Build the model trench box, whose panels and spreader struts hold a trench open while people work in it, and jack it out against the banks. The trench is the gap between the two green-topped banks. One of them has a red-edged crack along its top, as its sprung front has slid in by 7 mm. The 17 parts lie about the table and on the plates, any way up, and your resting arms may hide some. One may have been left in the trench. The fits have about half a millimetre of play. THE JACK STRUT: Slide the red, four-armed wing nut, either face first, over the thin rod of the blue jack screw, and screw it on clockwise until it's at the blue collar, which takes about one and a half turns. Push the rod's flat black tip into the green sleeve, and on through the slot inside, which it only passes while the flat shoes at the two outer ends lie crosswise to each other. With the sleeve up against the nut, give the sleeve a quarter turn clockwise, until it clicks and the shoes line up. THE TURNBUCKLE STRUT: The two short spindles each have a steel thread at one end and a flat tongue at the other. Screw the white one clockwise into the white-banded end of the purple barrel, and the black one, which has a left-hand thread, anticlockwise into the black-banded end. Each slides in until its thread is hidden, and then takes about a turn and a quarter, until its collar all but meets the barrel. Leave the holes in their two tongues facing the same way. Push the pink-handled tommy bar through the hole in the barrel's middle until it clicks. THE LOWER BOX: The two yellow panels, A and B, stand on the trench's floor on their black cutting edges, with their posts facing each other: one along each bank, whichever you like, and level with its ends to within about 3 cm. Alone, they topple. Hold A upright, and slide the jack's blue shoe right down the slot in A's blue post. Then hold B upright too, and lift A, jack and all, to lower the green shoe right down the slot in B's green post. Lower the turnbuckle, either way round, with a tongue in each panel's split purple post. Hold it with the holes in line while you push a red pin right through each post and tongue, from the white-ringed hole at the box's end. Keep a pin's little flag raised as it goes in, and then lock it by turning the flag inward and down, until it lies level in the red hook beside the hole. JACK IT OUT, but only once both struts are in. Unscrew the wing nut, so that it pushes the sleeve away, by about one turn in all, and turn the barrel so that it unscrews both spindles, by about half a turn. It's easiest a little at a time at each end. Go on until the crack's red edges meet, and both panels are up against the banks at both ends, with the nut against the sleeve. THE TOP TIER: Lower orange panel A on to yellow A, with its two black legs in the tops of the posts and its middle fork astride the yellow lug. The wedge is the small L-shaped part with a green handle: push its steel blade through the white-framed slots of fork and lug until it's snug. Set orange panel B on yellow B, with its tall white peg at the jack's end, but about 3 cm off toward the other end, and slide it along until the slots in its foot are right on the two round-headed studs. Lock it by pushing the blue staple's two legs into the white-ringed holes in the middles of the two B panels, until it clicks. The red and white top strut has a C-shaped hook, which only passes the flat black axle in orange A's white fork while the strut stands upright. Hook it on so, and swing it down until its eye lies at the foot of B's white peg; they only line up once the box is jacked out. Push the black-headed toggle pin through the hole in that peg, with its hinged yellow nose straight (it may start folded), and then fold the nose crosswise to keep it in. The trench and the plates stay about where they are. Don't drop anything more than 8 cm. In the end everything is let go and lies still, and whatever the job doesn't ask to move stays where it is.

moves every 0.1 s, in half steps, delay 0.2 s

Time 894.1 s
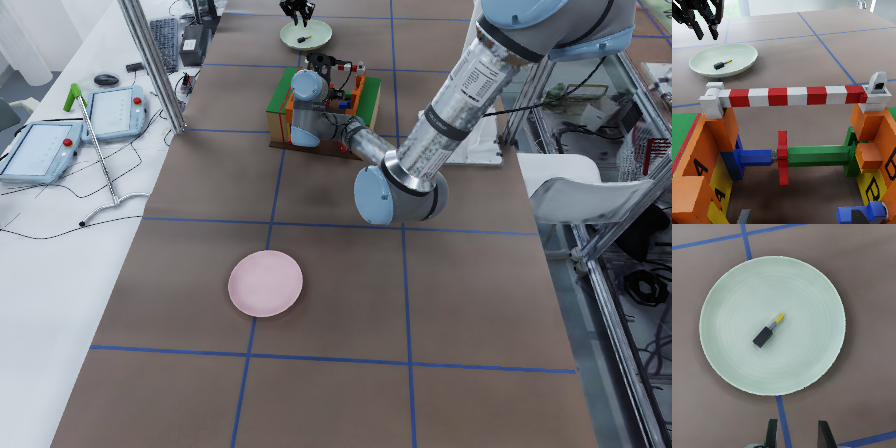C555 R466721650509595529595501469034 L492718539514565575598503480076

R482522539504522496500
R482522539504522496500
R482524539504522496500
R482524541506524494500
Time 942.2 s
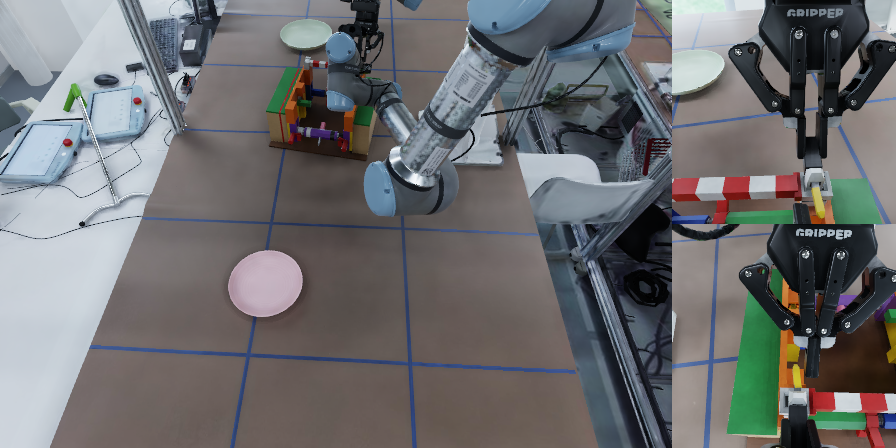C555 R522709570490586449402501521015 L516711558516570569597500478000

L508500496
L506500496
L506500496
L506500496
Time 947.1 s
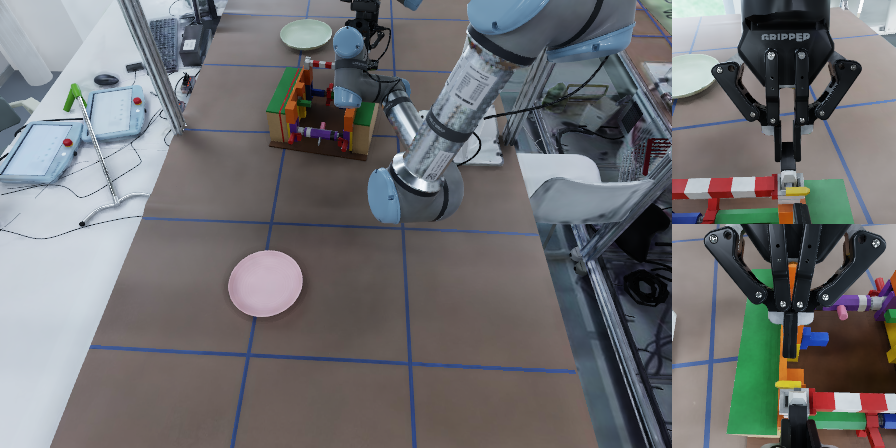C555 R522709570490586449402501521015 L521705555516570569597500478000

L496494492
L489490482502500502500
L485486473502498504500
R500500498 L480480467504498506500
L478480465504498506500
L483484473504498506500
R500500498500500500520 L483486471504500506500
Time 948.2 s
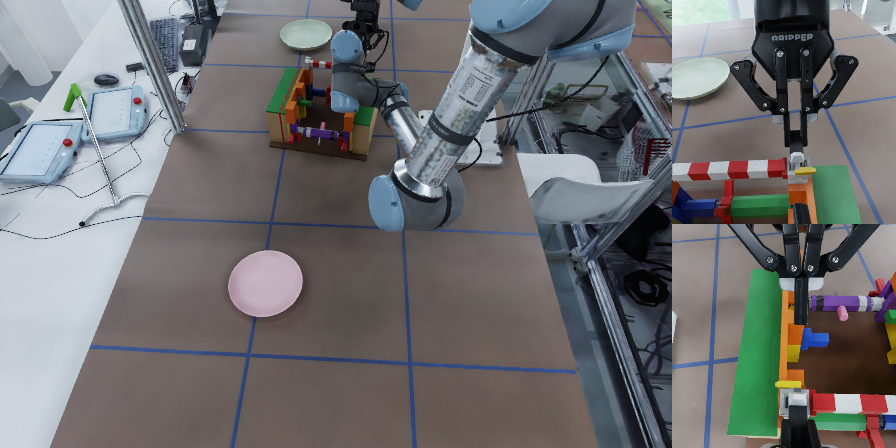C555 R522709569490585449402501521017 L517702548513569571598504479000

L476492459504498504500
L476492459504498504500
L478494461
L476496461502500504500
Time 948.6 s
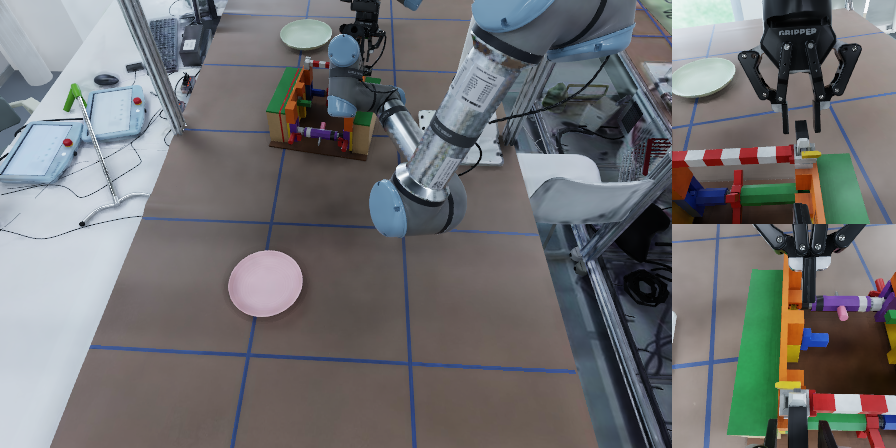C555 R522709569490585449402501521035 L514702543511569572598506479000

L476498461502500504500
L476498459502500506500
L476500459
L476500457
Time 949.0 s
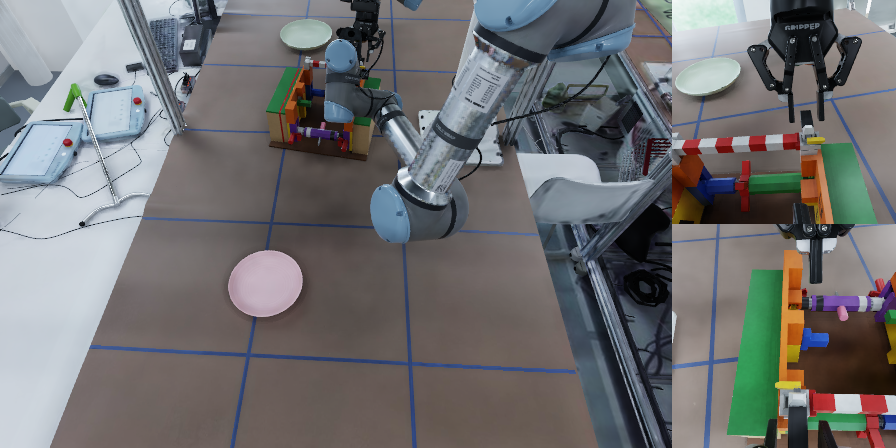C555 R522709569490585449402501521035 L511701539510568573598507480000

L476500457502498504500
L476500457504498504500
L476500461
R500498502 L476502461
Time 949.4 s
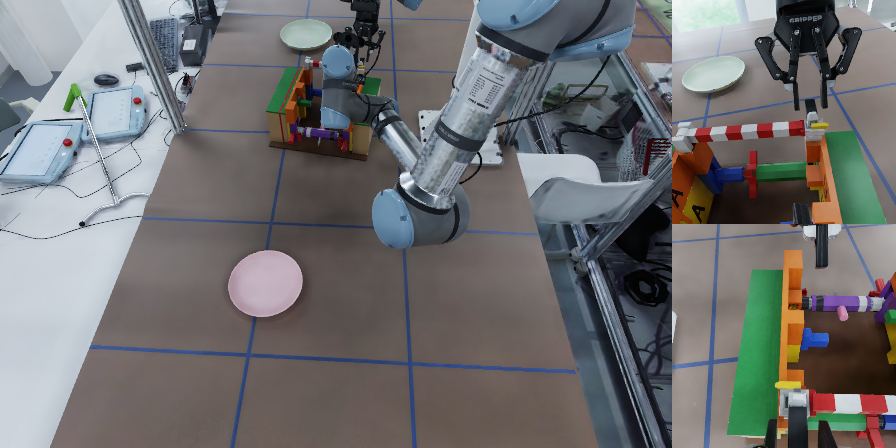C555 R522709569490585449402501521035 L508701534509568573597510480000

R500494504 L476504461502500504500
R502490506 L474508459
R502486508 L474510457502500504500
R500484510 L474510457
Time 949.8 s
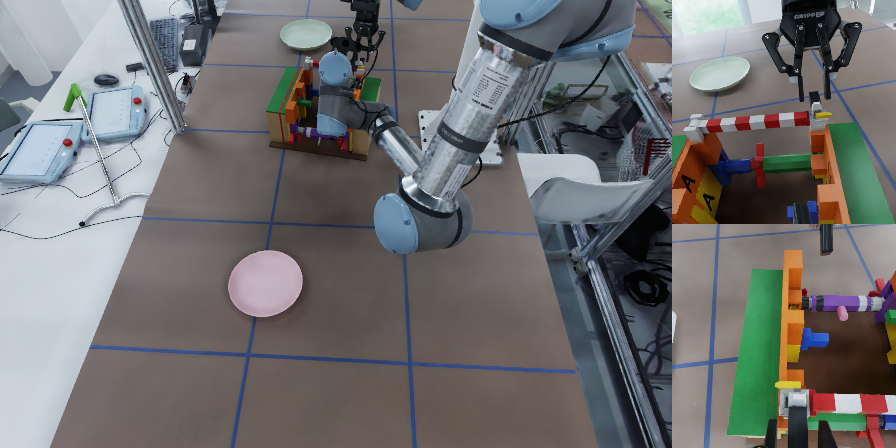C555 R522709569490586449402501521035 L506701529507567574597511480000

R500482510 L474510457502498504500
R500482510 L474510457
R500484510 L476510459502498504500
R503478514 L476510459
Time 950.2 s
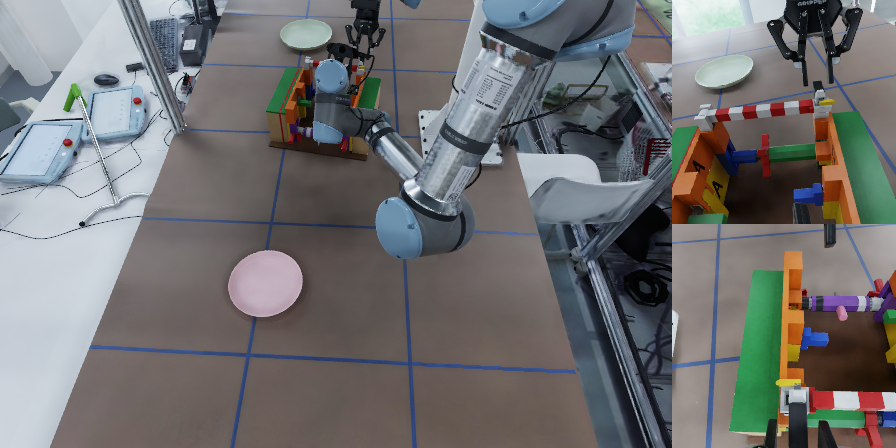C555 R523707570490586449402501521035 L503702524506566575597513481000

R503474516 L476512461502498504500
R503468520 L476514459
R503466520 L476514459502500504500
R503464522 L476516459
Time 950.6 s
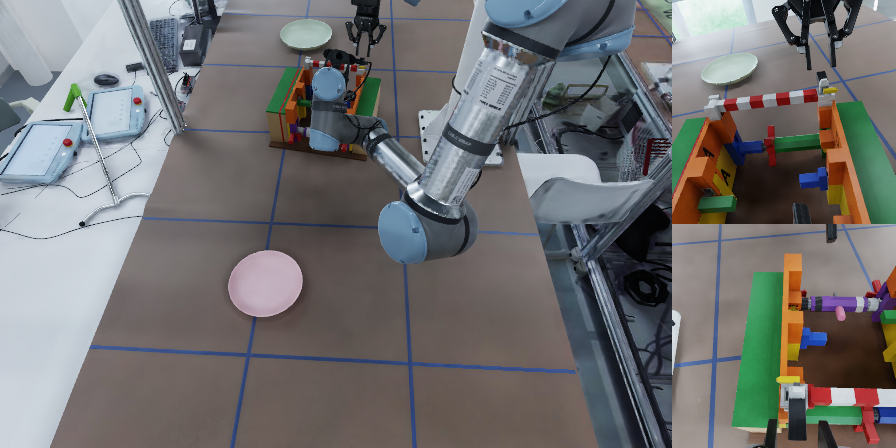C555 R523705572490586449402501521035 L500703519505566575597515481000

R503464522 L476516459502500504500
R505462522 L474516459
R505464520 L476514461502498504500
R503468520 L476516461
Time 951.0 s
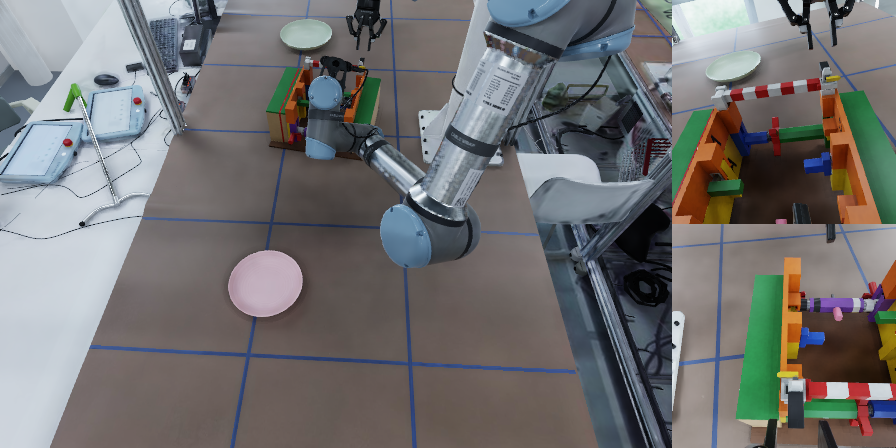C555 R523701574490586449402501521035 L497705514504565576597516481000

R503470518 L476518461
R501474518 L476520461502498504500
R501474518 L476520461
R501476518 L476522461
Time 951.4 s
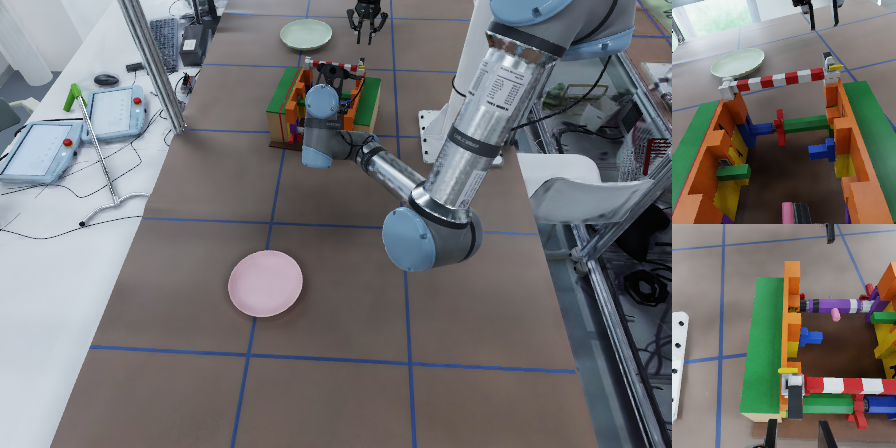C555 R524697576490586449402501521035 L494707509502564576597518482000

R501476518 L476522461502498504500
R501476518 L476522461
R501478516 L478520463502498504500
R501478518 L478524465
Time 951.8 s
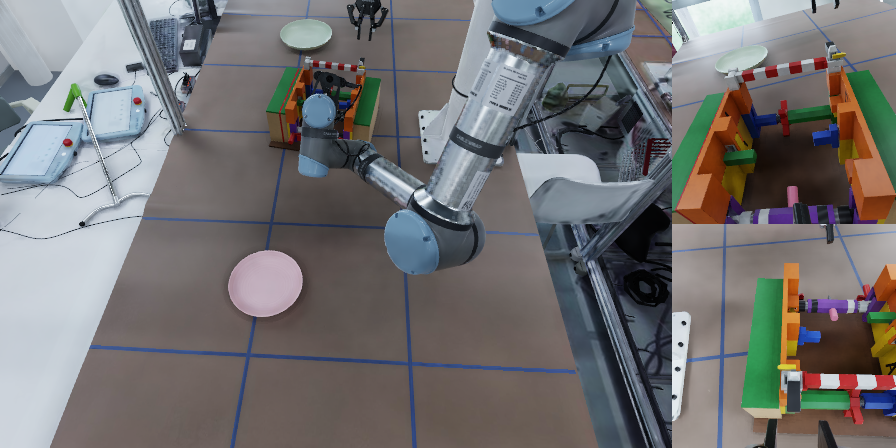C555 R524695578490586449402501521035 L491709505501564577597519483000

R501478518 L478526465502498504500
R501476520 L478528465502498506500
R501476520 L478530465
R501476520 L478530467
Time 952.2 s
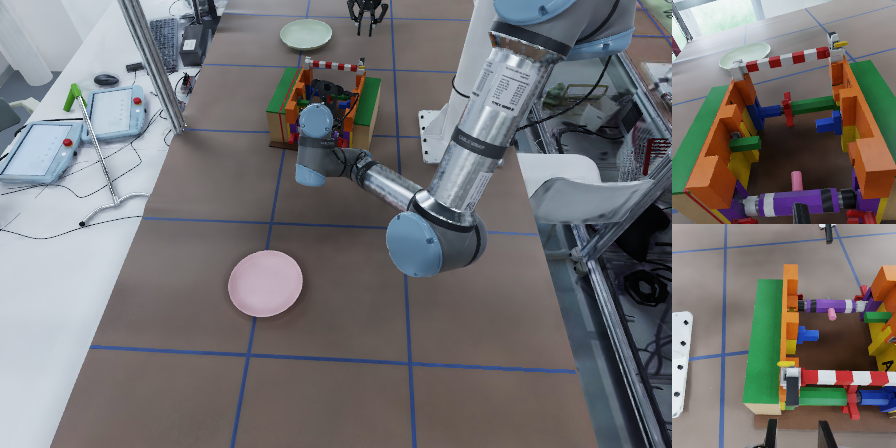C555 R524692580490586449402501521035 L489712500500563578596521483000

R501478520 L481528469502500504500
R501480520 L483526471
R501482518 L483524473502500504500
R501482516 L485522475
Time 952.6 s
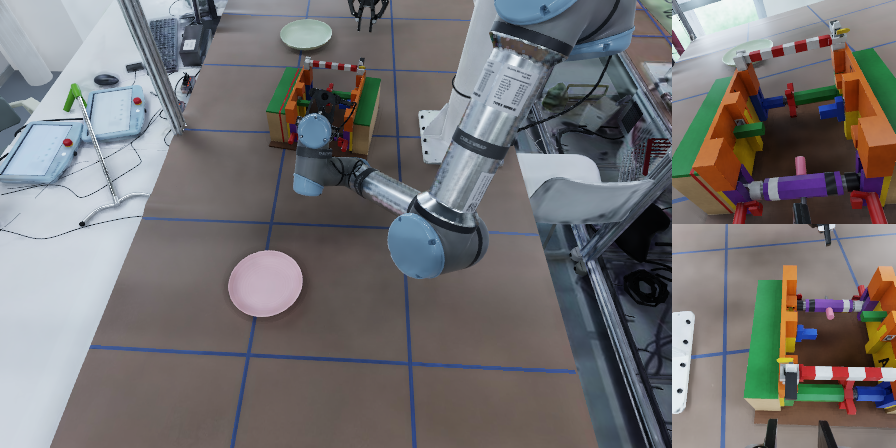C555 R524690583490586449402501521035 L487715497498562578596523484000

R501486514 L487518481
R500490510 L489518484
R500494506 L491518486500498502500
R500496504 L491518488
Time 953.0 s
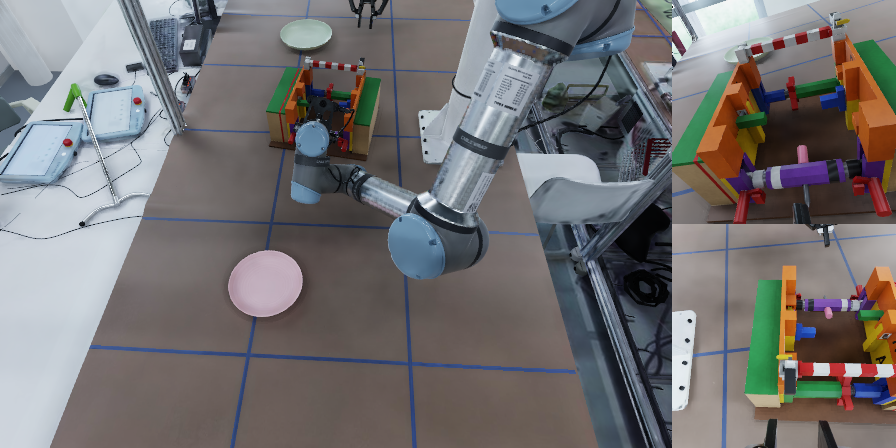C555 R524688585490586449402501521035 L485718494498562579596524484000

R500496502 L491518488
L494518490500498502500
L494516492
L496516492
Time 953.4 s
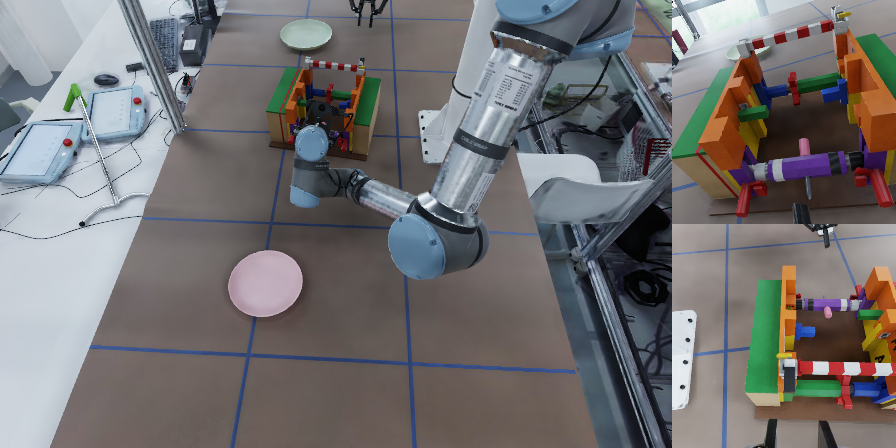C555 R524687585490586449402501521035 L484720492497562579596525485000

L498514494502500502500
L498514494
L498512496
L500512496
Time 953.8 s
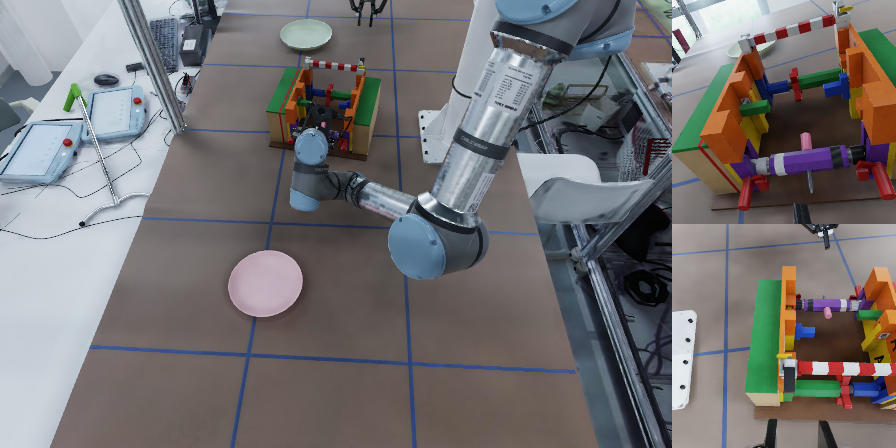C555 R524687585490585449402501521035 L483721491496562579595526485000

L500510498
L500508500
L500508500
L498508500
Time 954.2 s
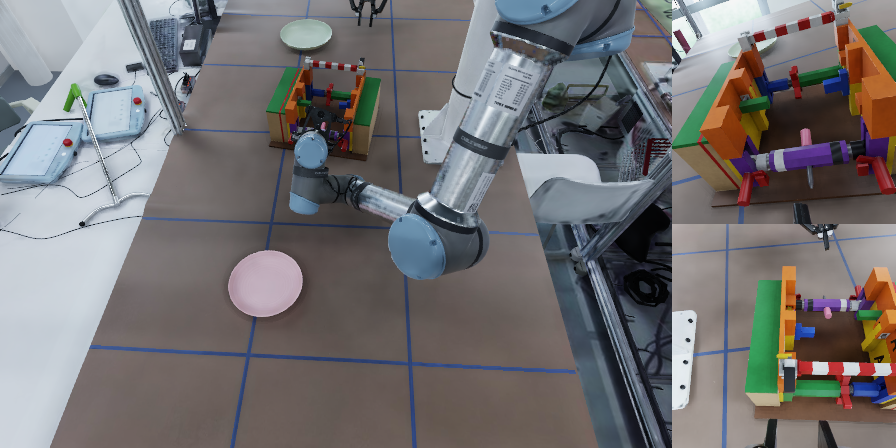C555 R524687585490585449402501521035 L483723490495561579595526485000

L498508500
L498508500500500502500
L498508500
L498508500
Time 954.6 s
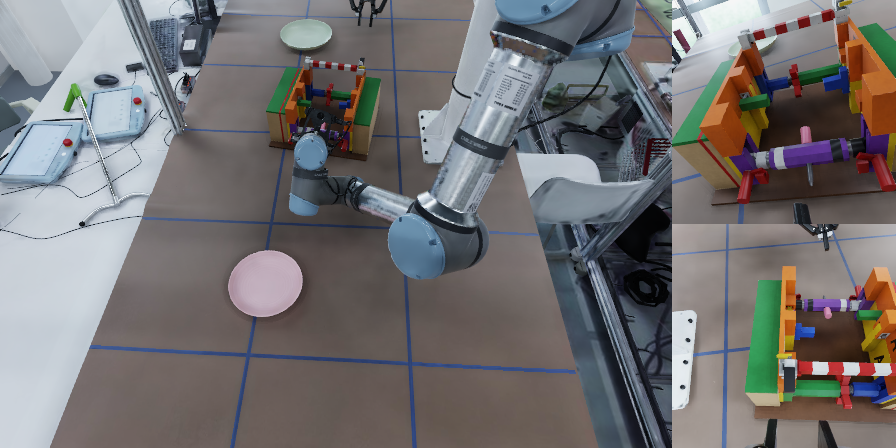C555 R524687585490585449402501521035 L482723489495561579595526485000

L500510498
L500508498
L502506500
L502506500
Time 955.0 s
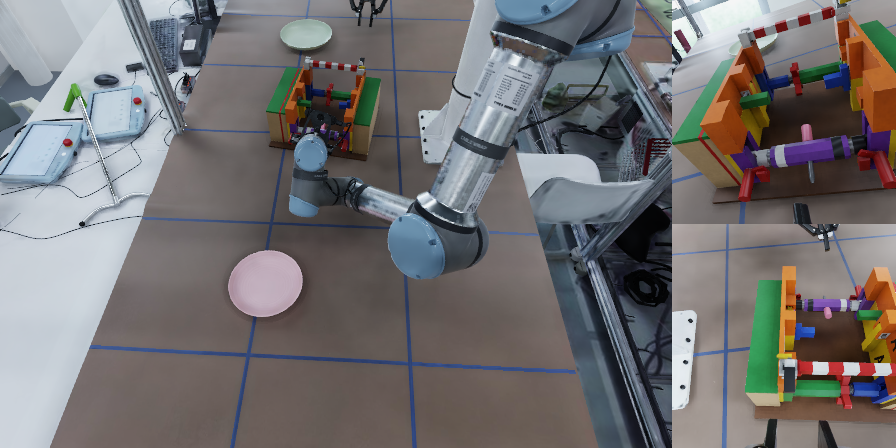C555 R524687585490585449402501521035 L482724489495561579595527485000

L502504502
L502504502
hold
hold
hold
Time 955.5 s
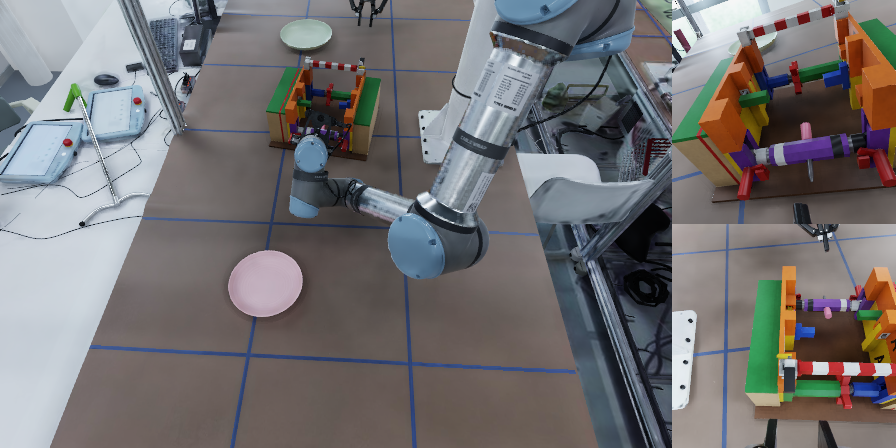C555 R524687585490585449402501521035 L482725489495561579595527485000

hold
hold
L488500507496500496532
L479502513490500492532
L475504513486500491532
